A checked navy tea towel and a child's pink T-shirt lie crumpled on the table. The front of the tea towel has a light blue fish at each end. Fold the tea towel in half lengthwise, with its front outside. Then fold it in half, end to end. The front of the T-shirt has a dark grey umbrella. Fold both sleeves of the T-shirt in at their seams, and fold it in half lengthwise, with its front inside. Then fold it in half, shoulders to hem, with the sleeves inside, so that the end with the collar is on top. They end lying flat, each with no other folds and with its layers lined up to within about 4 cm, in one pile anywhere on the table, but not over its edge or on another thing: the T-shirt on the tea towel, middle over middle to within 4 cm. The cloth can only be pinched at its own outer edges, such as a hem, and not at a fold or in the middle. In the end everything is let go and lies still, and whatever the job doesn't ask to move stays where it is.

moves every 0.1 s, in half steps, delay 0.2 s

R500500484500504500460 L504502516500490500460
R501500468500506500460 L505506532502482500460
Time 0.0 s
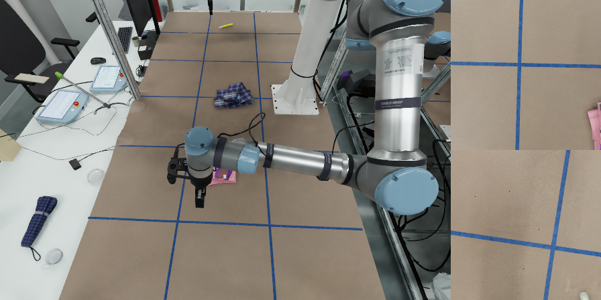C554 R474706723500600499491501600087 L477692341493600499504502600088

R504502421500516500460 L514514579504454500460
R506502379500524500490 L522520620504430498490
R511504328500534500473 L531528670506400497466
R513506290500540500488 L539534709508378497481
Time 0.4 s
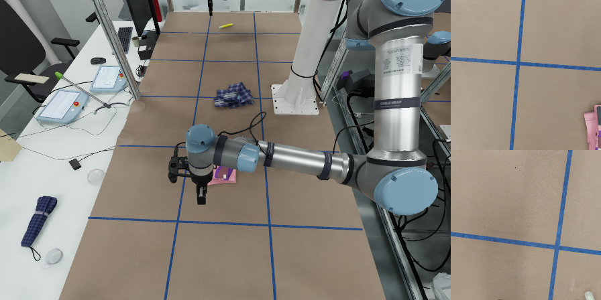C554 R474706719500600499494501600063 L478693345494600499496501600071

R515506261500546500500 L545540735508362497500
R517506245500550500500 L549542752508350497500
R516504237500550500500 L553546768508342495500
R516504231500552500500 L554546786508332495500
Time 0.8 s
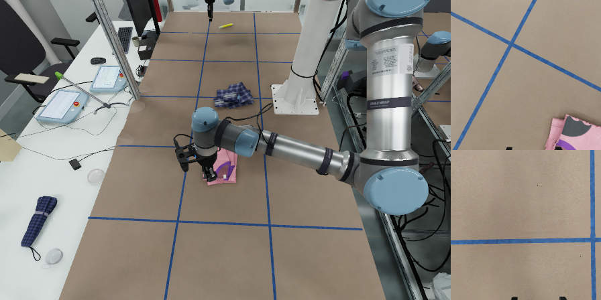C554 R475707696500600499510500599044 L481696365495600499455499589046

R518504231500552500500 L558550800508324495500
R518504231500552500500 L561552812506316495500
R518504231500552500500 L560550808506320495500
R518504229500552500500 L562550801504322496500
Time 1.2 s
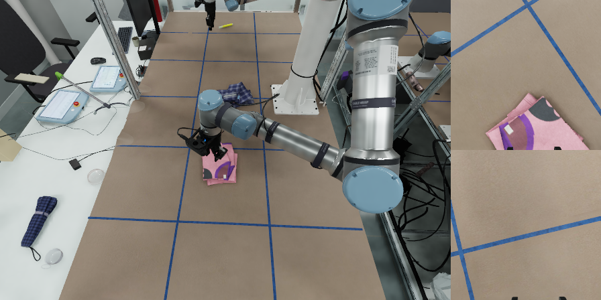C554 R477708665500600500531500595044 L485700390497600499417498556045

R518504229500552500500 L556542766504344496500
R518504229500552500500 L551536730504364496500
R518504229500552500500 L542528679504396498500
R518504229500552500500 L533518627502426498500
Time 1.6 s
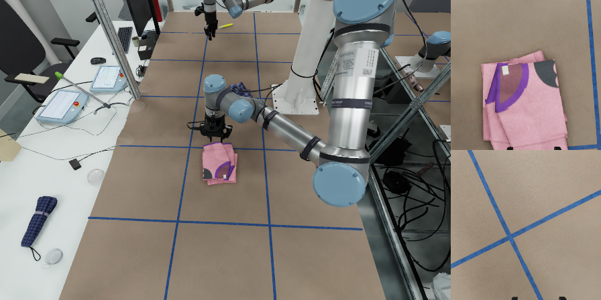C554 R479709633501600500551500586044 L489705415499600499400499507045

R518504231500552500500 L522510578502456498500
R520506231500552500500 L512504543500476498500
R520504231500552500500 L506502522500488500500
R520504231500552500500 L503500512
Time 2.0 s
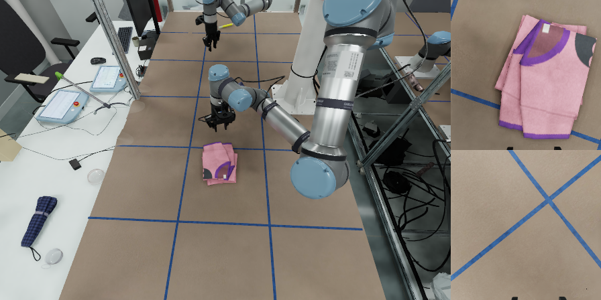C554 R480709601501600500569500573044 L494708432500600500404500472045

R518504233500552500500 L501500506
R518504235500552500500
R519504239500550500500
R519504241500550500500
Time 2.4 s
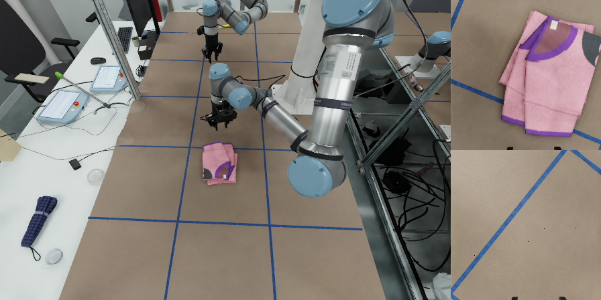C554 R482710569501600500583500556044 L494708434500600500405500468045

R519504245500550500500
R519504245500550500500
R517502261500546502500
R516502275500542502500
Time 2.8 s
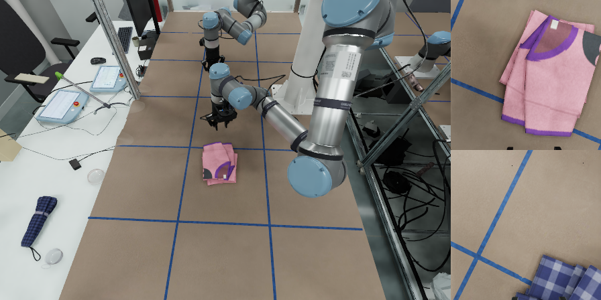C554 R484711538501600500593499537044 L494708434500600500405500468045

R512500320500534502500
R510498358500526500500
R509498407500518500500
R506498443500510500500
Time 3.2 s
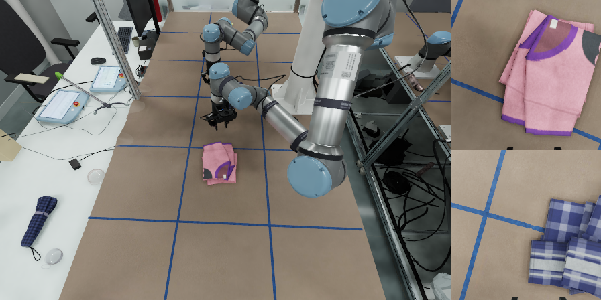C554 R486712512500600501598500520044 L494708434500600500405500468045

R505498467
R502498484
R501498490
R501498494
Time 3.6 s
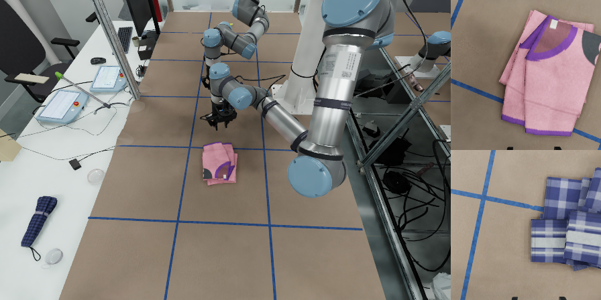C554 R486712504500600501599500515044 L494708434500600500405500468045

R501498494
R502498496
hold
hold
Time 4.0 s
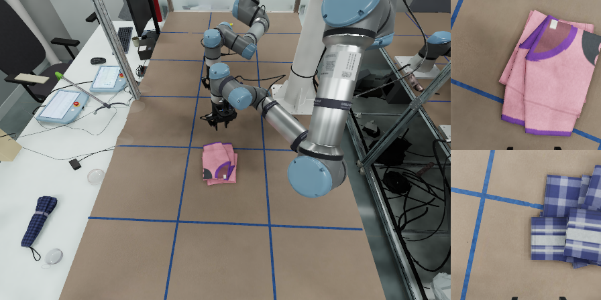C554 R486712503500600501599500514044 L494708434500600500405500468045

hold
hold
R499510510500500500489 L503510494500502500489
R498520518500500500489 L507522485500502500489
R494550545498502500489 L516552462500502500489
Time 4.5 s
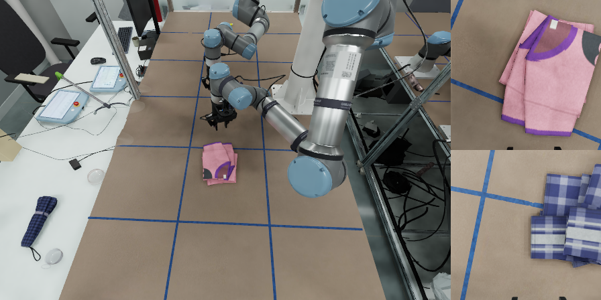C554 R487712503500600501599500514044 L494708434500600500405500468045

R493578569 L527582443
R491600589 L535606426
R488614602 L540620416500502500500
R487600590 L535606426
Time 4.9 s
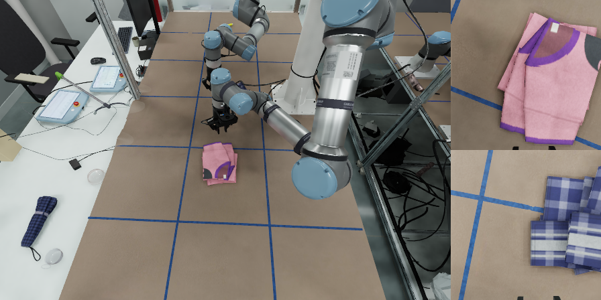C554 R486716506500600500599500514033 L495713430500600500405500469033

R489582575 L530586437
R491554553 L520558458
R493532535 L514534475
R494518521 L507520487
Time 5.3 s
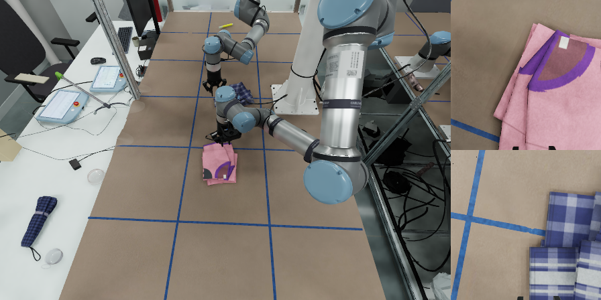C554 R485728516500600500599500514033 L499726421500600500405500469033

R495508513 L505510493
R497504508 L504506498
R496500504
hold
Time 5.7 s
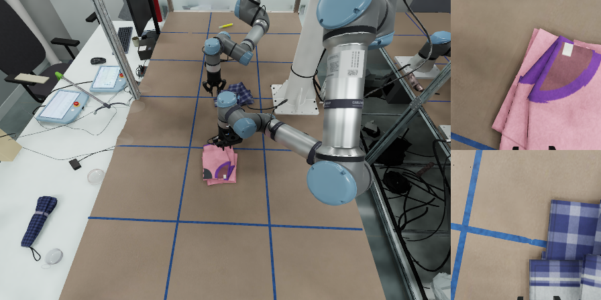C554 R485732520500600500599500514033 L500729419500600500405500469033

R500496498
R502496496
R502498496
R502498496
R502498496
R502498496
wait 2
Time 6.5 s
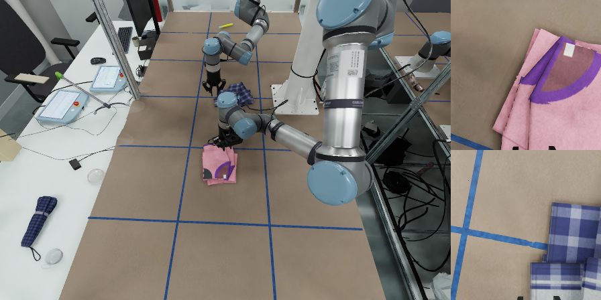C554 R485732520500600500599500514033 L501729419500600500405500470033

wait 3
R500520500 L498514502
R500538500 L496532500
R500564500 L496556500
R500584502 L496576500
R500578502 L498570500
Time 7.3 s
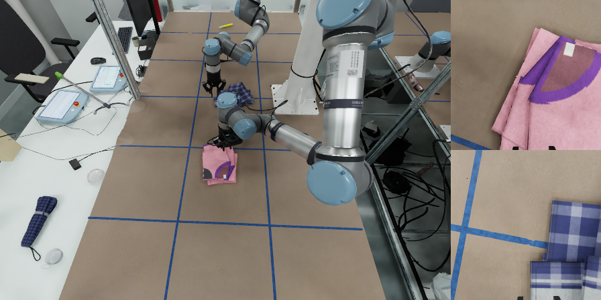C554 R485733520500600500599500514033 L500730419500600500405500470033

R500566502 L500560500
R500544504 L500540500
R500526502 L502526500
R500514502 L500514500
